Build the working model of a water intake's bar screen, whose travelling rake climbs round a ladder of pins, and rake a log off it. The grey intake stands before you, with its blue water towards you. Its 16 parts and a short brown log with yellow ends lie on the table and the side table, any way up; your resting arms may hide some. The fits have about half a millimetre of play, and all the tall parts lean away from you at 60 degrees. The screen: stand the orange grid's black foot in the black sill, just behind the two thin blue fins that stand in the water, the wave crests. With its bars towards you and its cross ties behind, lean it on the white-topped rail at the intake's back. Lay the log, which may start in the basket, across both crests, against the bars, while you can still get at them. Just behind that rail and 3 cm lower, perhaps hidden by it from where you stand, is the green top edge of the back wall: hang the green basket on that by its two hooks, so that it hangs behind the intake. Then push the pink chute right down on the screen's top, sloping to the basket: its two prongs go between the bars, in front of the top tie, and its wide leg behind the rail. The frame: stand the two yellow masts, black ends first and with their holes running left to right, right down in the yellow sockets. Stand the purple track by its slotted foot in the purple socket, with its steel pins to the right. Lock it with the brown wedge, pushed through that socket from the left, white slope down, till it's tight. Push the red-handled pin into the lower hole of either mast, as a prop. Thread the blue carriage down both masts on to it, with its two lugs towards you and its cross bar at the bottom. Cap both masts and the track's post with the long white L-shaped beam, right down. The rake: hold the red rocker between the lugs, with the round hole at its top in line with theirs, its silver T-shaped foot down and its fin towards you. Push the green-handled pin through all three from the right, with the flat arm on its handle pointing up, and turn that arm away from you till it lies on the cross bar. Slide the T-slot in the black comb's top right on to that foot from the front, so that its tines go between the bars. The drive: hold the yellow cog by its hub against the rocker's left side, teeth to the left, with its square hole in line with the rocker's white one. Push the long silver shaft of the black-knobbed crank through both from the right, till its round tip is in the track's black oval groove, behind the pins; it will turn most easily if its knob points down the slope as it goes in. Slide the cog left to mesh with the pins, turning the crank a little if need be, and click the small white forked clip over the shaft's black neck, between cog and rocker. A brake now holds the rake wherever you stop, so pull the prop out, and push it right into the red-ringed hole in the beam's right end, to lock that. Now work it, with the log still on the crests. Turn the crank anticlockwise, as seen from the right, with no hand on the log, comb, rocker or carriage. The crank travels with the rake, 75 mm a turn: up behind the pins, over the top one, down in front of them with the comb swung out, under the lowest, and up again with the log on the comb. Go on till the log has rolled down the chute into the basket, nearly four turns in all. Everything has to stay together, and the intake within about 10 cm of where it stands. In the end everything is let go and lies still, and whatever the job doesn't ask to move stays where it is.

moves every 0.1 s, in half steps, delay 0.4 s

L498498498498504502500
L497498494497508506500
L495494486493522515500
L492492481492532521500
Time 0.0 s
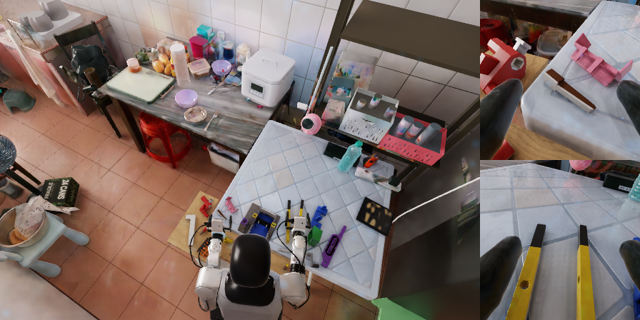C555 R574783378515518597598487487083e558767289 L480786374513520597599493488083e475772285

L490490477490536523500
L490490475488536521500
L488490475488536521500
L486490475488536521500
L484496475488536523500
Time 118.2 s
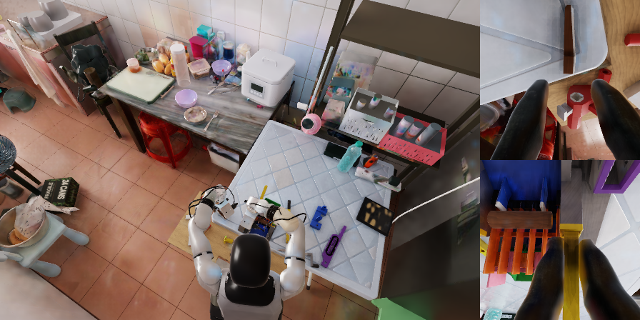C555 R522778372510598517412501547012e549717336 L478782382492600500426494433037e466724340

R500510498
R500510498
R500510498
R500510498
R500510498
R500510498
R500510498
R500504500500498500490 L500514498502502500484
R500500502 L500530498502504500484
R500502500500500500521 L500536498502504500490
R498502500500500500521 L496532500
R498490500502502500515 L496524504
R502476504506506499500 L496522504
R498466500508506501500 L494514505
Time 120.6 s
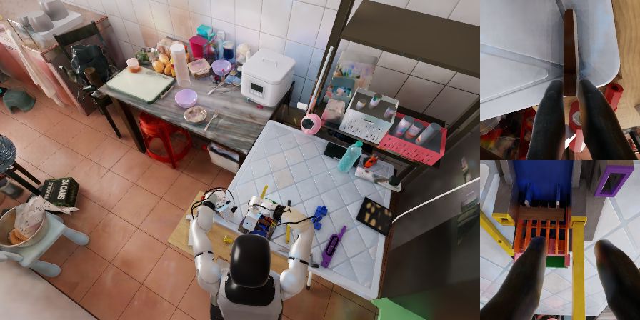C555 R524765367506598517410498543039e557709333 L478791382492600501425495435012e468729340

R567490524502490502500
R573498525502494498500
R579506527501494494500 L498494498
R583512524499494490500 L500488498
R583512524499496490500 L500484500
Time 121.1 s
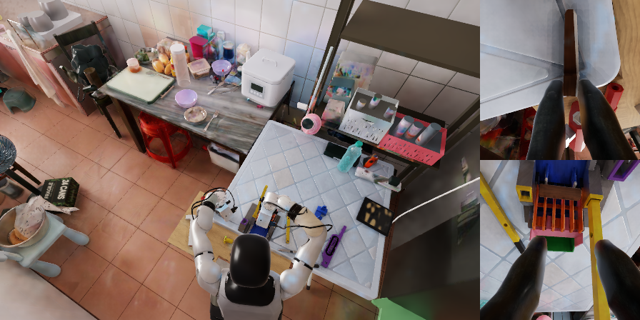C555 R532759368497598518407491535039e566706329 L478791382492600502424495435012e467729340

R576526523503496492500 L502470504
R568544520505496493500 L505456506
R560548518508496495500 L506456503
R552552519510498495500 L512470503
R544556520512498497500 L510484503
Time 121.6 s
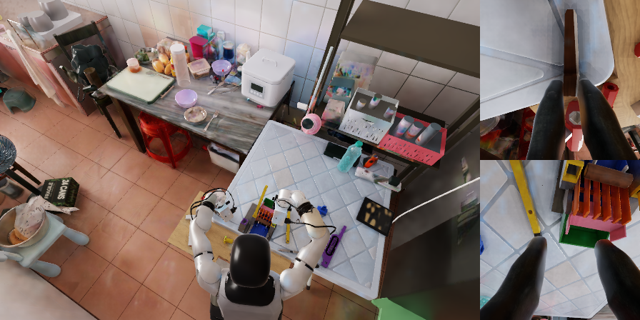C555 R547761370500599513404496527039e569709328 L478791381491600501424494435012e467729340

R538554521514498497500 L509488505
R530532519512500497500 L511488505
R526524520512500497500 L509488505
R524524520512500499500 L509490505
R526524518512502499500 L506492503
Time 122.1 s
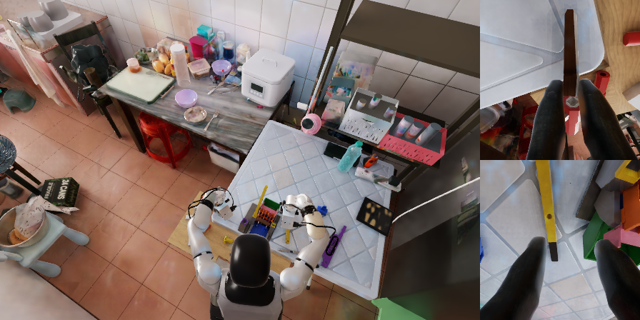C555 R557774371501599513402498520039e570715328 L477785382490599501424493435012e465725340

R524518518510502497500 L504496502
R522514518510502497500 L502496502
R524512516510502497500
R525512514508504497500
R523510514508504497500
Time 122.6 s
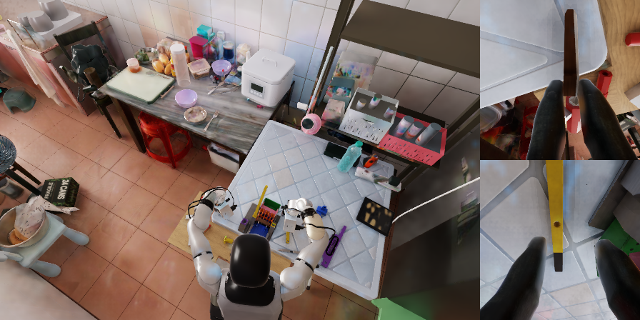C555 R561783372500599517401497516039e571719328 L478784382491600501424494435012e465725340

R523510514508504495500
R521508512508502495500
R519502512508502497500
R519498512506504497500
R517496510506504497500
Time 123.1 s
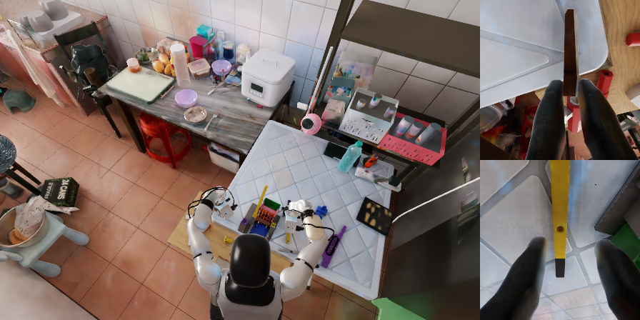C555 R562787373500598519401497515039e571721328 L478784382492600501424494435012e465724340

R519496510506504495500
R517494510506504497500
R519494510506504497500
R515496509504504498500
R509496505
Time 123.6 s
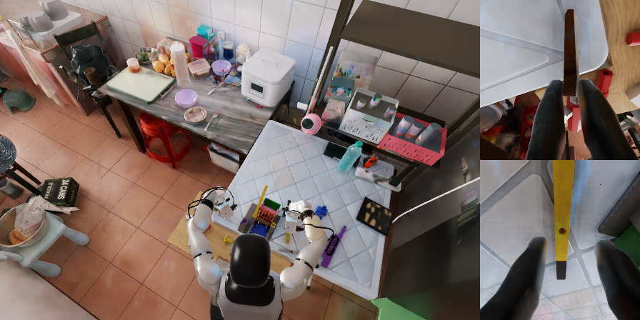C555 R562788373500598520401497515039e571722328 L478784382491600502424495435012e465724340

R504496504
hold
hold
hold
hold
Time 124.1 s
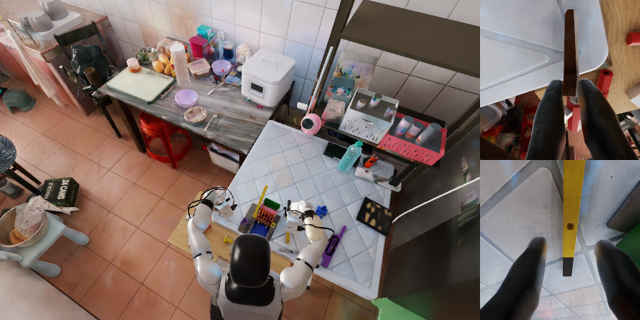C555 R565788374501598522401497517039e571722328 L478784382491600502424495435012e465724340

hold
R501516508500500500487 L482488484500488500490
R503530514502498500487 L465478465498476500490
R507536513502500500493 L457488444496466498490
R511532507 L461506431494466499490
R507522505 L475512444496474498490
R506518503 L481516444500478500490
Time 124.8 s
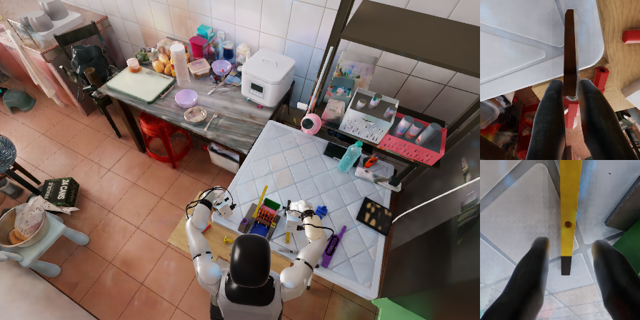C555 R564789376501597522401497516031e570723329 L475782381491600502428495431012e462723339

R506518501 L480520438500476500490
R506518499 L474520436500474500490
R506514499 L482522431502476500490
R506512499 L485522425504476502490
R506510497 L485524421502476502490
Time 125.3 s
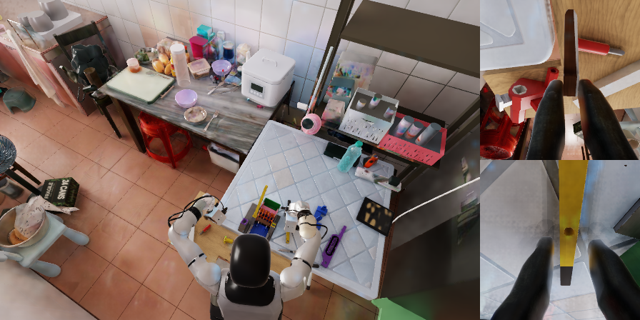C555 R564794378500597523401496516027e566726331 L465782369492600498447494415012e449718331

R506508495 L491536425502480500490
R503508494 L495548430502482500490
R503508494 L498550436504486500490
R503508494 L500536454502492500490
R503508494496500498473 L500524474
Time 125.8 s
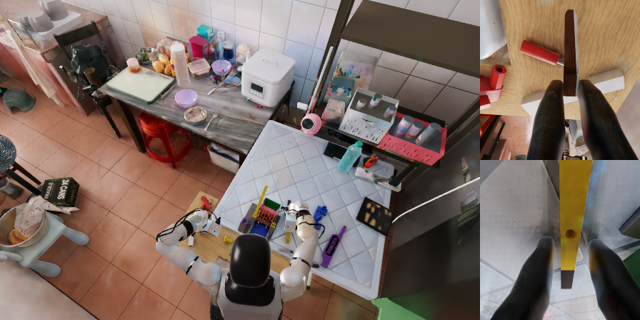C555 R564795379500597524401496516027e565728331 L459785355492600500467497406012e440717322

R503508494496500498473 L503522488
R495508494496498500487 L503522490
R495506492498498500487 L501520490
R495506492498498500487 L501516490
R493506493 L501514490
